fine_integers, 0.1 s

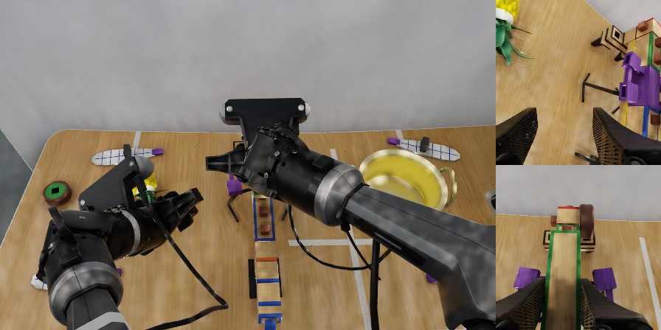R 334 23 168, 65 3 -76, 4 -100 0, 31. L 246 156 134, 60 -31 -73, 27 -79 56, 49. Camera -51 43 661, 60 0 -80, 0 -100 0
33385,2266,16841,-29319,-515,-10800,3077,24558,15578,13364,24749,6030,7500,4905

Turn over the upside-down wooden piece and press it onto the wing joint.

33297,2261,16357,-29353,-543,-10753,1854,24558,15578,13365,24748,6031,7500,4994
